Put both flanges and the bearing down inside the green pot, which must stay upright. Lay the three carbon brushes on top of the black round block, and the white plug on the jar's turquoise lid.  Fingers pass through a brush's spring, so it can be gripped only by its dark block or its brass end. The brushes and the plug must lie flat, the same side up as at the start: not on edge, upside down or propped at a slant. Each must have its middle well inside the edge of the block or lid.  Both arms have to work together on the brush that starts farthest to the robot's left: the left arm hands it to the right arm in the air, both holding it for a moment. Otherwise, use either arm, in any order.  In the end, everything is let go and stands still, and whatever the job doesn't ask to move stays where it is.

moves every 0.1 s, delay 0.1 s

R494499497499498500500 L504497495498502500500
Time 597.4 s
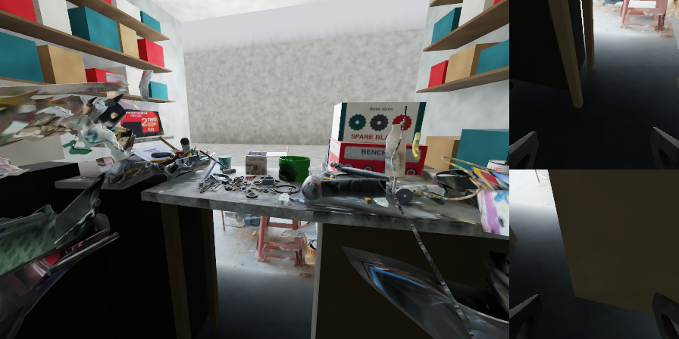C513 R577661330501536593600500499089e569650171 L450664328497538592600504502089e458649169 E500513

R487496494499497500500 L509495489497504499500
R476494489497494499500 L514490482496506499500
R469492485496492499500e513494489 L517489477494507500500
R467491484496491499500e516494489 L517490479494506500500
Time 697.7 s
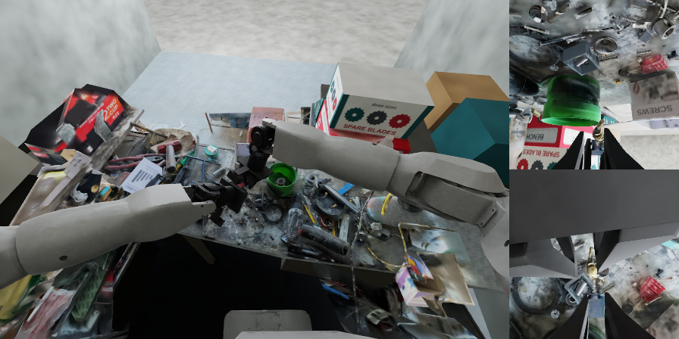C555 R495659342475594476431500572012e600595297 L491660335541578548421503562015e378587256 E500555

R505498506 L491493492
R510497511 L492493491
R520496518 L492493492
R527495524 L492494492
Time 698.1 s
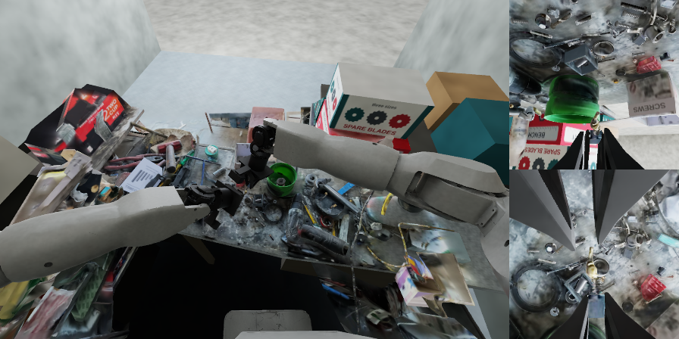C555 R498660344475594476430500571012e601595297 L488657332541578548421503562015e376585253 E500555

R522495519 L495496495
R526496510501502499500 L496496496
R531497502501502498500 L496496495
R537496501502501498500 L495496494
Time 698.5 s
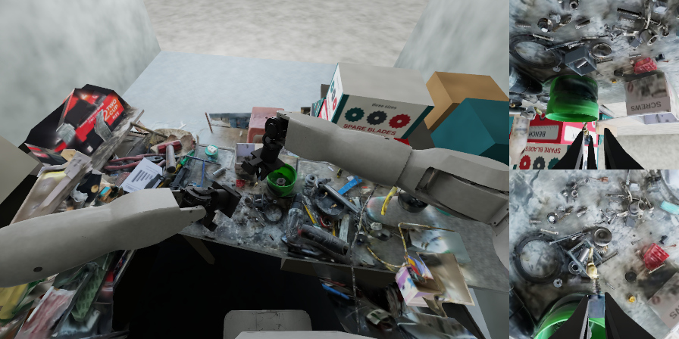C555 R507658349475594477431499572012e608593296 L487656330541578548421503562015e374584251 E500555

R541498498502502497500 L495496495
R542500494502502497500 L496496495
R540499492502502498500 L497496495
R526499495 L497497496
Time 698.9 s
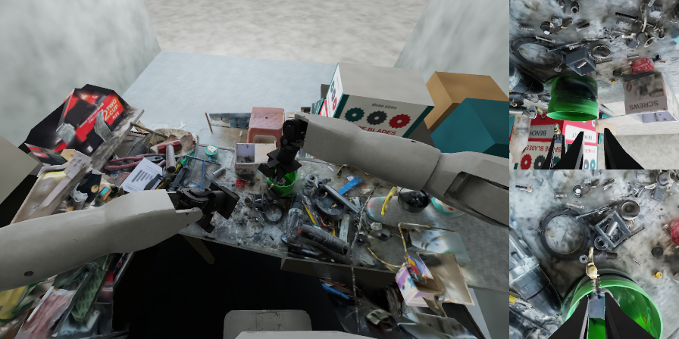C555 R523658347478596480432500574013e618591292 L485655329541578548421503562015e373583250 E500555

R526499495501502498500 L497497496
R530499493501502498500 L497497496
R535499489502501498500e527498481 L497496495
R528501494e519500485 L497497497
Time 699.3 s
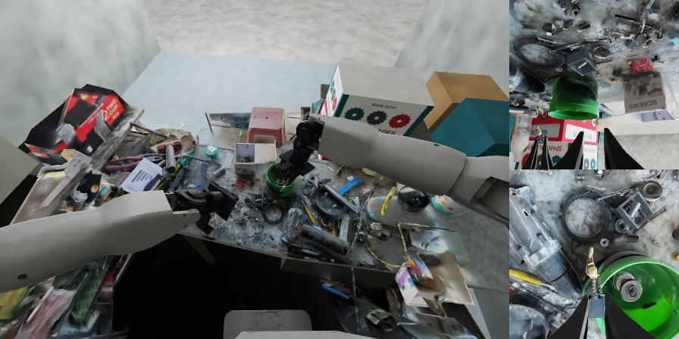C555 R533657345480597483433499575013e627589287 L484654328541578548421503562015e372582248 E500555

R528502493500502498500 L497497497
R530500491501502498500 L497497496
R535498490502502498500 L497497495
R528500494 L497498497
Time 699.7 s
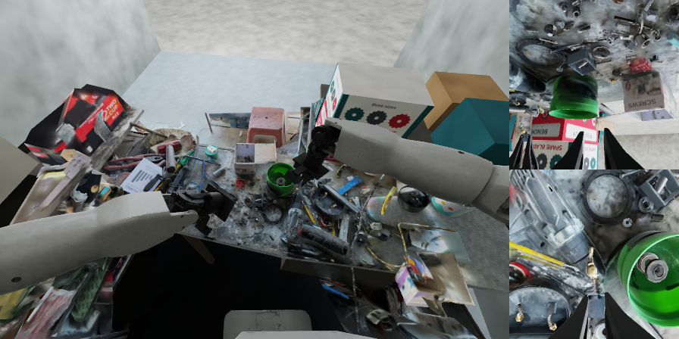C555 R544657342482597485435500576013e635588282 L484653327541578548421503562015e371581247 E500555

R529501495501502498500 L497498497
R530500492501501498500 L498497495
R532499490501501498500 L497497495
R538503492502502497500 L497497495
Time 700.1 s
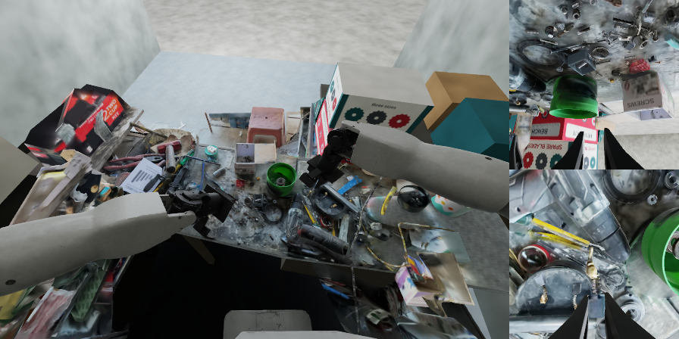C555 R556658340485598487436500577012e643585275 L483652326541578548421503562015e370580246 E500555

R539507492502502497500 L496497495
R527506492e514500482 L497497496
R517515494e507506486 L498497496
R512525495500501500500 L497497495
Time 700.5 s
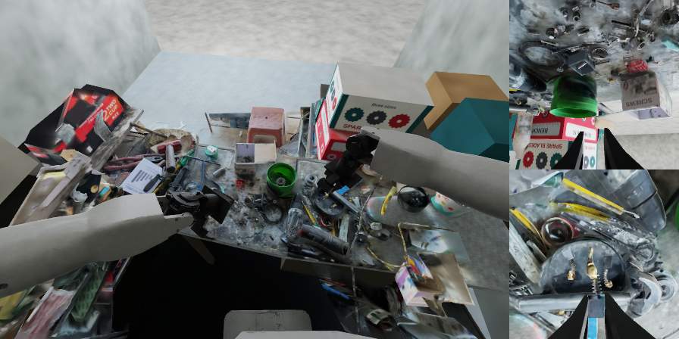C555 R568661339487599490438500579012e649584269 L481652325540578548421502561015e370579245 E500555

R506529495 L497497495
R505530496 L496497495
R501522499 L497497495
R498516500 L498497495
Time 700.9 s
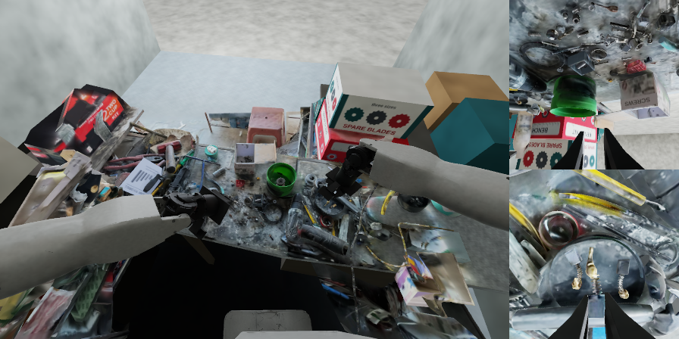C555 R571672337488599489439501579012e649588267 L480651324540578549421502561015e369578244 E500555

R500511501 L498498496
R503509503 L498498496
R504509503 L498498496
R504509503 L498498497
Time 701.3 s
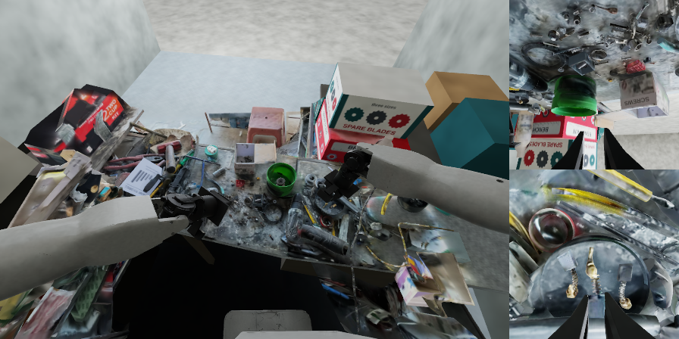C555 R571676339487599490439500579012e648589267 L480650323540578549421502561015e368577243 E500555

R502506501 L499499498
R501505500 L500499497
R501506501 L500499497
R501507501 L500499497
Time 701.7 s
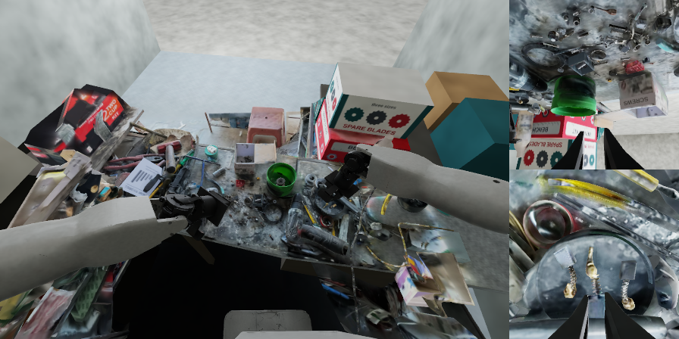C555 R572678339487599490439500579013e647590267 L479650322540578549421502561015e368577242 E500555

R501508500 L499499497
R502509499 L499499498
R502508498
R501505497
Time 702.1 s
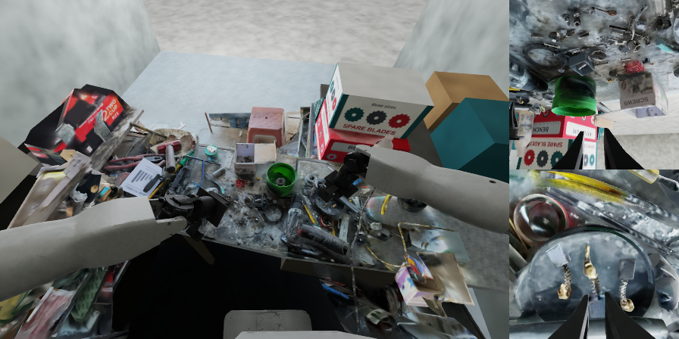C555 R572680340487599490439500579013e647591268 L479650322540578549421502561015e368577242 E500555

R500503497
R500502498
R500501498
R500501498
R500501498
R500501498
R500501498
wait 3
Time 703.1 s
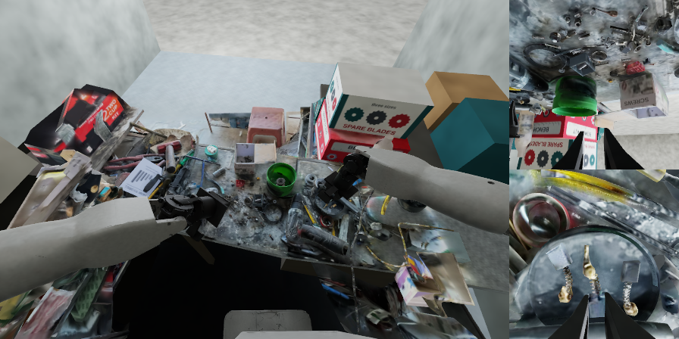C555 R573681340487599490439500579012e646591268 L479650322540578548421503561015e368577242 E500555

hold
hold
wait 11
R500499500500500500514
R500498500500500500511
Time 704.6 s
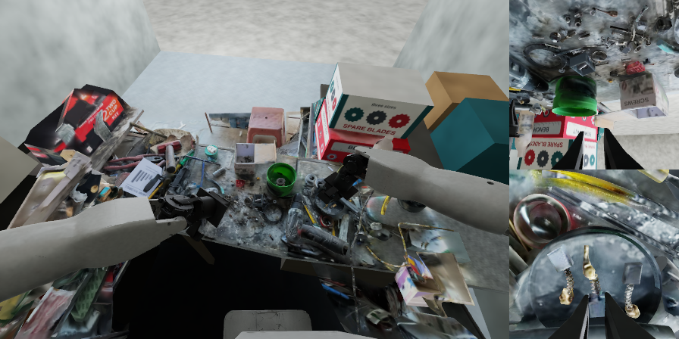C555 R573681339487599490439501579017e646591267 L479650322540578548421503561015e368577242 E500555

R500498501500500500506
R499496502
R499496502
R499496503
R499490503
R499483502
R500471503
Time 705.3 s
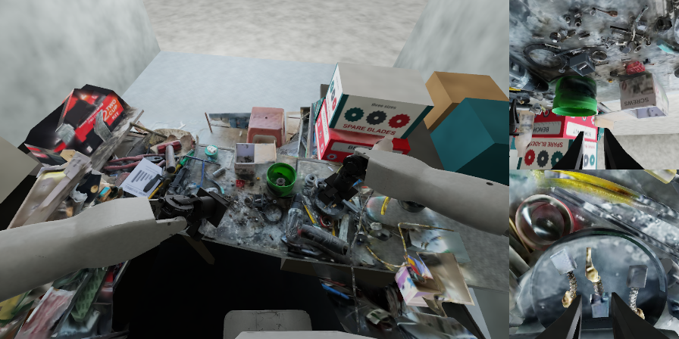C555 R572681338488599489438501579023e647590267 L479650322540578548421503561015e368577242 E500555

R500462504
R501456505
R501456503
R500464495
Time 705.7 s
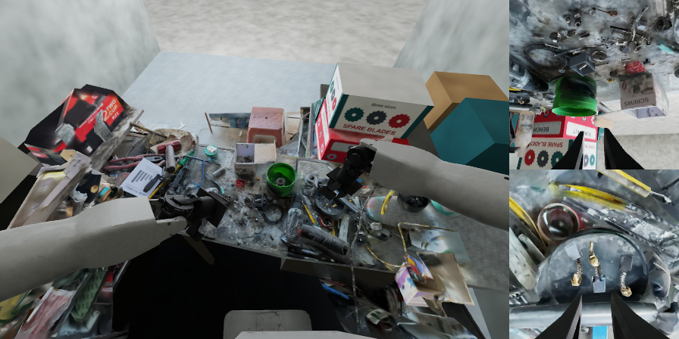C555 R572668338488599489438501579023e650587267 L479650322540578548421503561015e368577242 E500555

R499471490
R499478488
R500482489
R500487492
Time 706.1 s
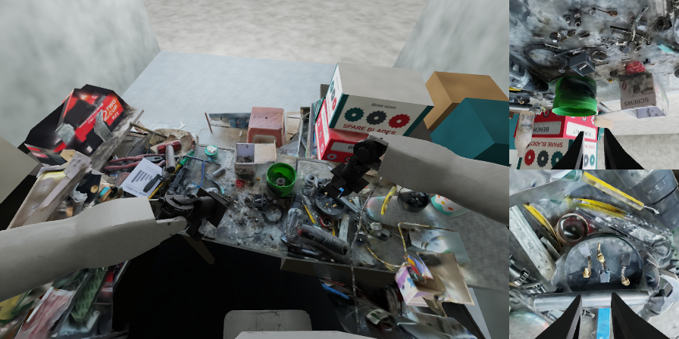C555 R572660333488599489438501579023e653583264 L479650322540578548421503561015e368577242 E500555

R500490494e504499493
R500493498e502501496
R499495499
R500498499
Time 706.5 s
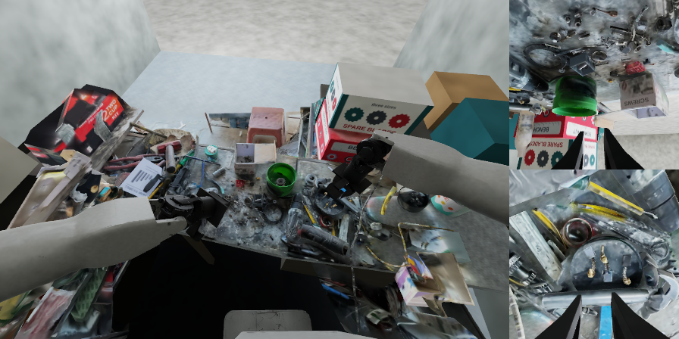C555 R571658332487599490439500579023e654583263 L479650322540578548421503561015e368577242 E500555

R500497500
R500496501
R500496501
R500496501
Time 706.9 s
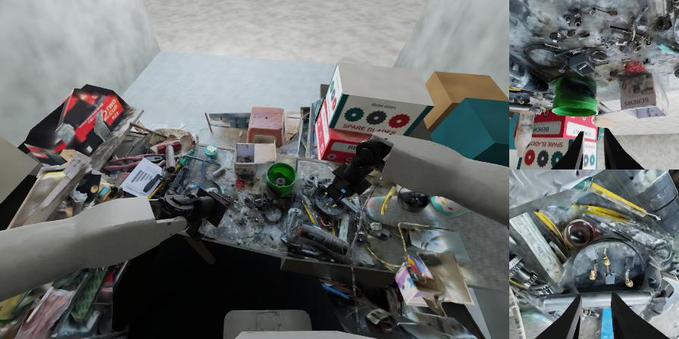C555 R571658332487599489439500579023e654583263 L479650322540578548421503561015e368577242 E500555

R501496501
R501497501
R500497501
R500497501
